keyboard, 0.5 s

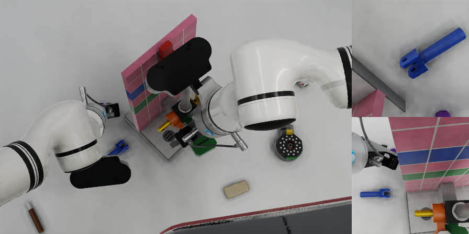R 29 696 243, -18 96 21, 78 1 63, 36. L -157 802 324, -8 87 49, -99 0 -15, 30. Camera 831, 0 93 36, 100 0 0

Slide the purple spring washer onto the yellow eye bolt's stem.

L> f4 w2
